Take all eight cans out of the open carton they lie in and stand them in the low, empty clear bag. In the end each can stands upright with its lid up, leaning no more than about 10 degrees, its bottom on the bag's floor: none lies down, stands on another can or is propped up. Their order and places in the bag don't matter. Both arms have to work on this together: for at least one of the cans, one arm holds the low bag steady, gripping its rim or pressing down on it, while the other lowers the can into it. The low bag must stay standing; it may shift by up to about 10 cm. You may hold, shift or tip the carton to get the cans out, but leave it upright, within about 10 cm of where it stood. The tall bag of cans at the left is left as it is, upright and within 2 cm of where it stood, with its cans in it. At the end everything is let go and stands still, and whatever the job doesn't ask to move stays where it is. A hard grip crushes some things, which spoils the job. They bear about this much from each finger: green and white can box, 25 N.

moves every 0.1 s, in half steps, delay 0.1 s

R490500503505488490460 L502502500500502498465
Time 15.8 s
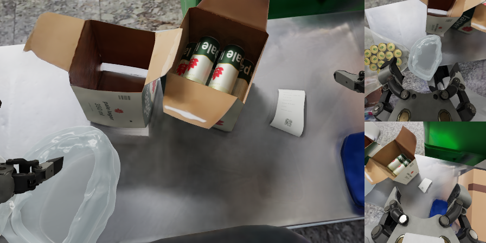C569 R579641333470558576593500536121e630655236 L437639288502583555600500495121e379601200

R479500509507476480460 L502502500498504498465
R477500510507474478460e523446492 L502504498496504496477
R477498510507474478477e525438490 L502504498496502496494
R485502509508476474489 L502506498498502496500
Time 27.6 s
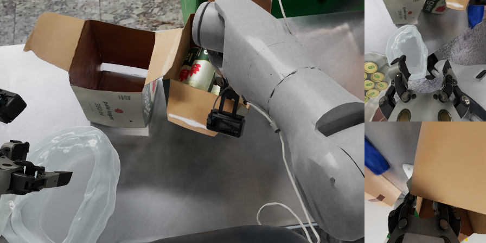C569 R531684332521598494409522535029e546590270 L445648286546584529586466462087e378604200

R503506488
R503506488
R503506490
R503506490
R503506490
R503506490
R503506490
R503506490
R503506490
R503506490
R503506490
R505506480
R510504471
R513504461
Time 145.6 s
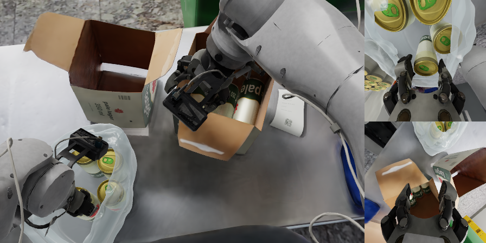C569 R501661321459589482425478562073e557579264 L447690277501600500587499451061e421567232

R523504520509492487500 L496528496
R519502517507492490500 L496524494
R519502517505492492500 L496518496
R519502519505494492500 L496512496
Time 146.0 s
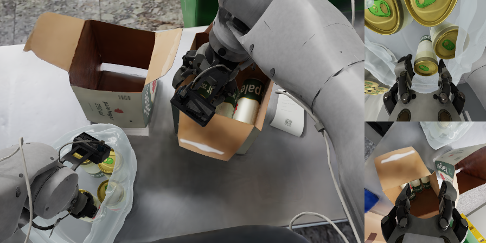C569 R506661325467593484419481556073e553580264 L447694277501600500587499451061e421569235

R519502519507494492500 L496508498
R521502517507492490500 L496504498500500502514
R521500515507492490500 L496502498500500502508
R519500517507492492500 L496490496498500502505
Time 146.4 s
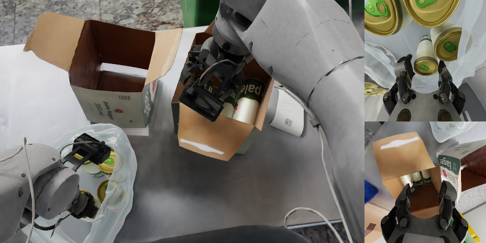C569 R510662328474596487415484551073e552581265 L447696277501600500587500452066e421569236

R519502517505492492500 L496480496
R519502517505492490500 L498474498
R519502517507492490500 L498474498
R519502517507492490500 L500474498
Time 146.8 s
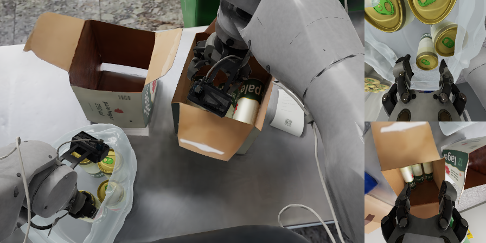C569 R514662332481598489412487545073e550583265 L447692277500600500588500452069e421567233

R521502517505494490500 L500476498
R511500511502496496500 L498486498
R509500509502496496500 L498486498
R513500511504494494500 L498484496
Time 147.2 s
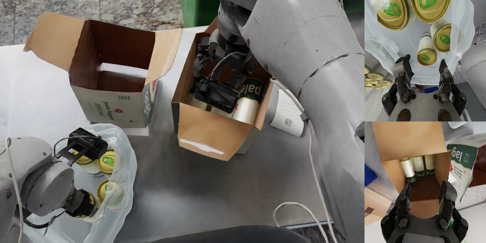C569 R517662335486599492409490541073e550584266 L447687277500600500588500452069e421566230

R513502511504494494500e510504507 L498484498
R511502511502496494500e512504507 L500486498500500500517
R509500511502496496500 L500486496500500500517
R509500509 L498486496500500500512
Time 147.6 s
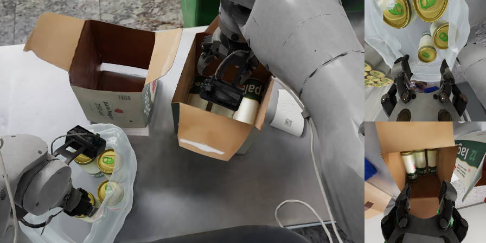C569 R520663337491599494407494537073e550585267 L447684277500600500588500452079e421565228

R510500507502498496500 L498488496
R509500509502496496500 L498490494
R507500509502496496500 L498492494
R508500507 L498492496
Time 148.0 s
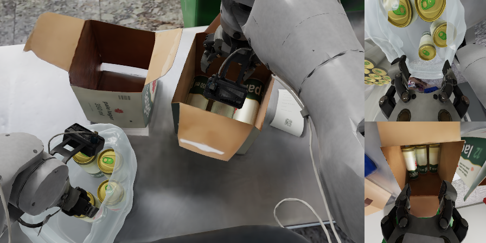C569 R522663338493600496406495535073e550585267 L447682277500600501588500452086e420564226

R508500505502498496500 L500492496
R510500507502496496500 L500492496
R508500505 L498494496
R506500504502498498500 L498498496
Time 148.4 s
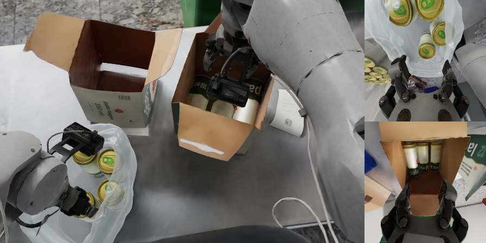C569 R523663340496600497405497533073e550586268 L447680277500600501588500452086e420563225

R508500507502498496500 L498500496
R510500507502498496500e512502505 L498500496
R508500507502498496500e512502505 L498500496
R506500506502498498500
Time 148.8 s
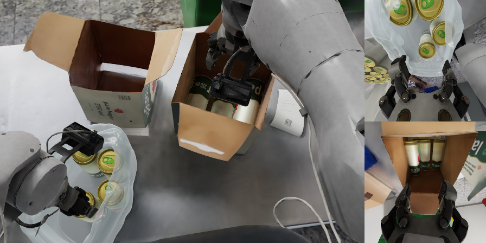C569 R525663341499600499405499531073e550586268 L447680277500600500588500452086e420563224

R506500506
R504500504
hold
hold
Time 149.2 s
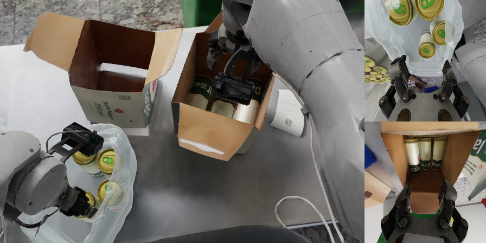C569 R525663341499600499405500530073e551586268 L447680277500600500588500452086e420563224

hold
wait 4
L502486504502496494500e491498485
L507450511513486481500e462498443
L519410517525478464500e431506395
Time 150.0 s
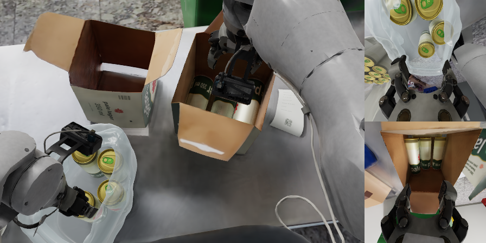C569 R526663342499600499405500530073e551586268 L447677277504600502589497454086e418564220

L535380516532478448500e413524368
L547372511532484442500e413546368
L550386503530490450500e427556395
L534424498520496467500e454544435
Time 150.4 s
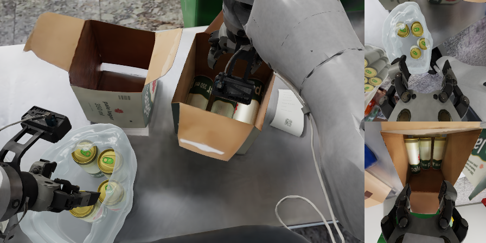C569 R526663342499600499405500530073e551586268 L455654279537590523589473463086e403568198

L514468499509500487500e482520473
L502494500
hold
hold
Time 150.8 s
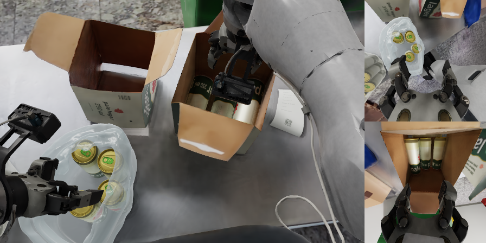C569 R526663342499600499405500530073e551587269 L458648279546584529586466462086e398573191

hold
R514524507
R527548516500498498500
R533564516
R531564514
R529564510498500494500
